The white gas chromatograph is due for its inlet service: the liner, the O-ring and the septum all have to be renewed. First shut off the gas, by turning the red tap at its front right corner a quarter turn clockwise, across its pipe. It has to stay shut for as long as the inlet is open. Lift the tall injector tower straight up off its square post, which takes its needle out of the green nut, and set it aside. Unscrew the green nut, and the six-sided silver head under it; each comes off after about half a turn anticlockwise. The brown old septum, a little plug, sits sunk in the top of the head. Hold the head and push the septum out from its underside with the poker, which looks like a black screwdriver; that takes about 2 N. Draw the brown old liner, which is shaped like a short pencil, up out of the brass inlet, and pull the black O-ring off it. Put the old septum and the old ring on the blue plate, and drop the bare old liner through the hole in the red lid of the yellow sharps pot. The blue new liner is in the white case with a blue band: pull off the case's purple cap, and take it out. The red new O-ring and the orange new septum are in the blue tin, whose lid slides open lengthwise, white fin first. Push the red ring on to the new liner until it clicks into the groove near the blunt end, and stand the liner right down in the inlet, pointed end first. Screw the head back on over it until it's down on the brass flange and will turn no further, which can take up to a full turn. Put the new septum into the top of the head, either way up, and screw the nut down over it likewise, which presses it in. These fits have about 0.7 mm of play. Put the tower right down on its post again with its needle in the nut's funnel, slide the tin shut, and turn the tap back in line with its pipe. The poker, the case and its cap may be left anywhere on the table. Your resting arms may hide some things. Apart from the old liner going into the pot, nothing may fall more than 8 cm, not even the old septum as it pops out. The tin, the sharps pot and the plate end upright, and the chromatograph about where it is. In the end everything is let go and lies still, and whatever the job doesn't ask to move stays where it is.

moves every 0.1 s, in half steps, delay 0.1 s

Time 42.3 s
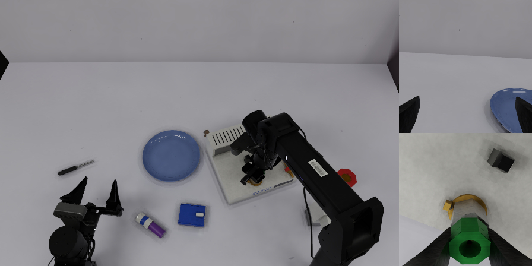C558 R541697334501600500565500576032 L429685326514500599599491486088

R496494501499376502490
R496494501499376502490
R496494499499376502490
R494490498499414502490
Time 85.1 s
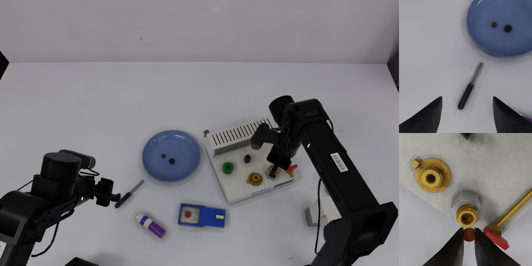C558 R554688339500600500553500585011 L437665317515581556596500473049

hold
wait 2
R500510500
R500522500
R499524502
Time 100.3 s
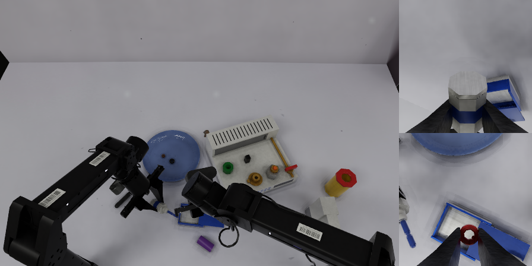C558 R499688314471587539594519527017 L472704313549580466554502584028

R570386524506552538490 L628428552465492429490
R557404524505546534490 L622426550464492431490
R547428524505538529490 L615426548465494435490
R521474520503522516490 L587436536473494449490
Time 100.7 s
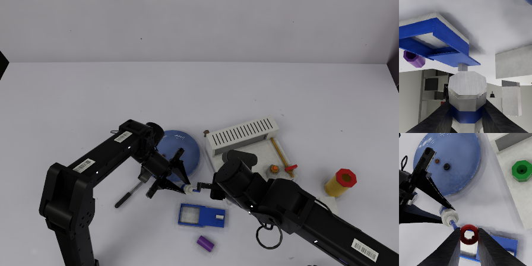C558 R510668318465578552591541500017 L492696323574551456551500586028

R501504515502510507490 L562446523480494459490
R492510510 L536458512486496472490
R498502506 L523464508491496478490
R499494504 L516468503493496483490
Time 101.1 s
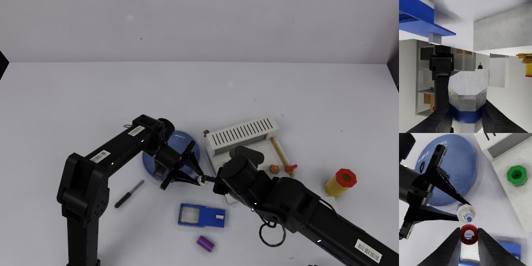C558 R511668320465577554590544495017 L500693327581536453550501587028

R501496503 L514470503495498484490
R501494503 L514470503495498484490
R501494503 L514470503495498484490
R501494503 L512476502496498488490
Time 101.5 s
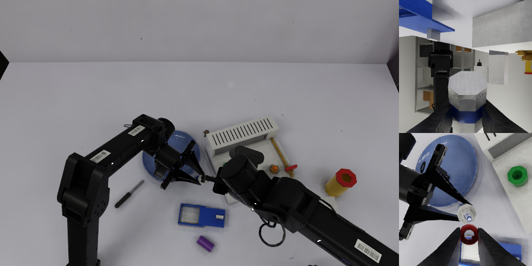C558 R511668320465576554589544494017 L501691327582534453550501587028

R501496503 L508482501497498490490
L504490501498498495490
L502494501
hold
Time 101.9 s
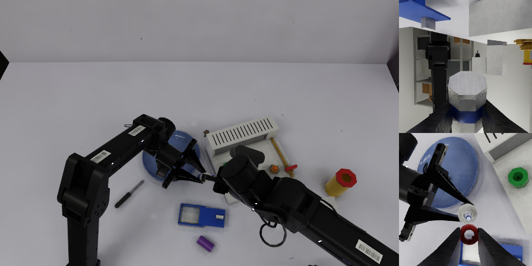C558 R511668321465576555589545494017 L502689327583529453549500587028

hold
hold
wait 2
R496508505
R492516510
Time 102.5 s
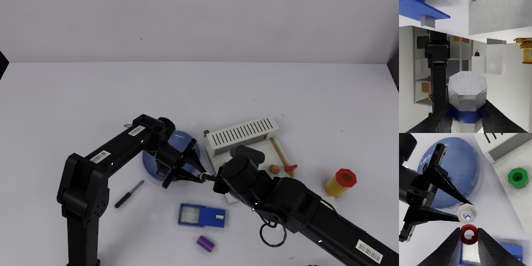C558 R511668321465576555589545494017 L502689327584529453549500587028

R489524515
R485528518
R485526514
R484520509
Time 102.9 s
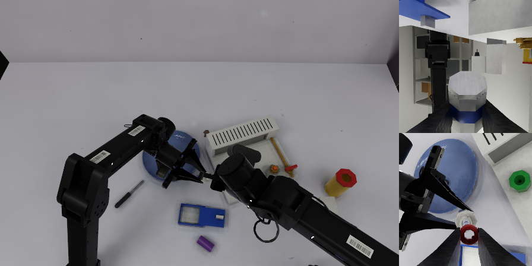C558 R509672324466576556589545493017 L502689327584529453549500587028

R487516506
R489516502
R491516501
R490516503
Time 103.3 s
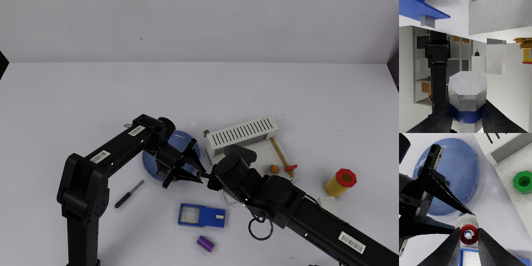C558 R508675325466575556589545493017 L502689327584529453549500587028

R489516502
R489516501
R492514499
R494510498 L503494499
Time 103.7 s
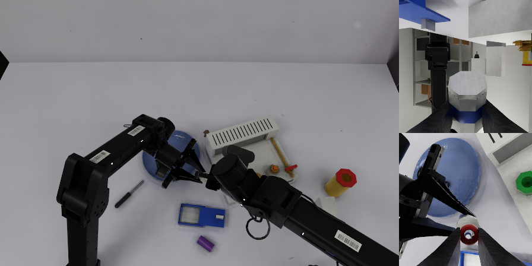C558 R507676326465575556589546494017 L502690328583530454549500587028

R496510499 L503494497
R494510498 L503494497
R495510496 L503494497
R495510496 L503494499
R496508499 L503494499
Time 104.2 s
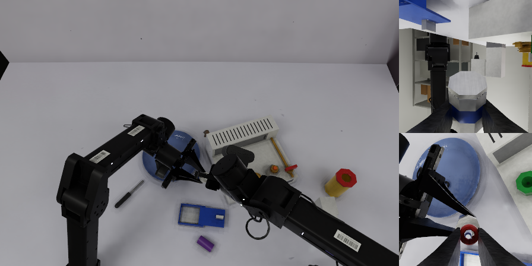C558 R507676326465575556589546493017 L501690328583530454548500588028

R496508499 L503494499
R497508497 L503492499
R497508497 L503492499
R499502496 L503494499
R503496492 L503494499
R501494490 L503494499
R502496488
R501502492
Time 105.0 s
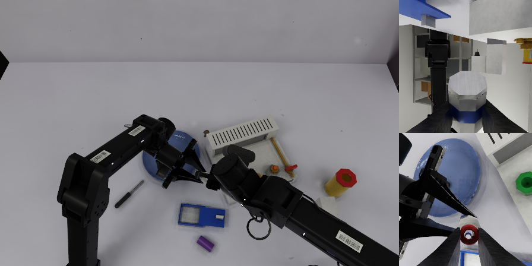C558 R507675326465575557589546494017 L502689327584528453549501587028

R498508493 L497504503
R499510497 L495512502502500505490
R496510499 L492518504504500508490
R496510499 L494516504504500508490
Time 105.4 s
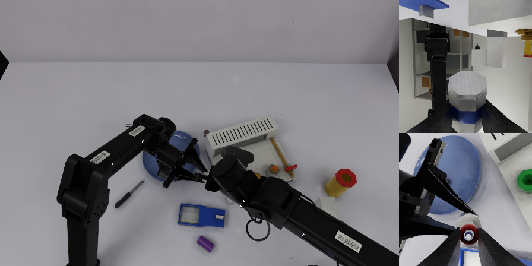C558 R506676325465575556589545494017 L503687327584526453549500587028

R496508501 L495514502502500505490
R498504499 L497510503
L497506501
L499504502
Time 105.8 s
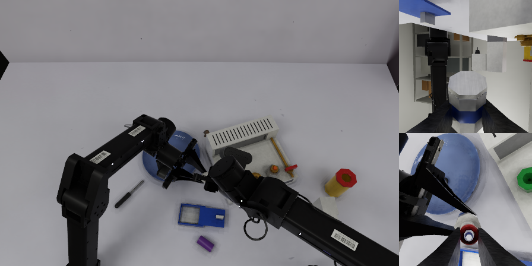C558 R506678325466576555589545494017 L502688327584528453549500587028

L499504502
hold
R498502499
R495508502
R494510504
R492512504
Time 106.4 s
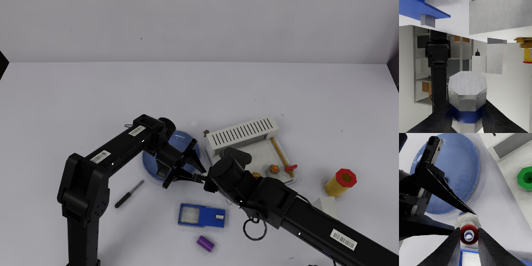C558 R506679325465576555589545494017 L502689327584529453549500587028

R496508501500500500514 L503496499
R497504501500500500511 L503496499
R499500502500500500507
hold
